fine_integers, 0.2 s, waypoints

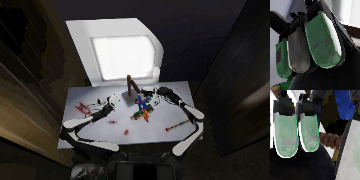R 461 8 188, -58 80 -14, -82 -56 13, 32, tips 44 105 74, 49 48 79, 24 79 11, 36 79 -5, 51 78 -21. L 440 275 144, 18 19 -97, 85 -52 6, 15, tips 22 -96 66, 22 -52 69, 16 -78 7, 32 -76 -5, 50 -74 -17. Camera -192 45 1306, 56 2 -83, 3 -100 0
46100,804,18770,-17564,10509,16291,3167,4426,10546,7434,4934,4789,7905,2429,7890,1075,3607,7906,-547,5076,7768,-2072,43969,27509,14411,-26491,-14975,-3824,1522,2179,-9603,6582,2181,-5241,6867,1593,-7756,705,3238,-7641,-523,4955,-7434,-1747

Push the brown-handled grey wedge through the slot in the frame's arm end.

47907,-4228,17174,-17563,11553,15596,3776,4433,10490,7419,4934,4860,7882,2428,7890,1074,3610,7906,-545,5076,7768,-2072,42913,25730,14912,-27096,-13882,-3935,0,2178,-9667,6598,2181,-5222,6873,1593,-7756,704,3237,-7641,-524,4955,-7435,-1747
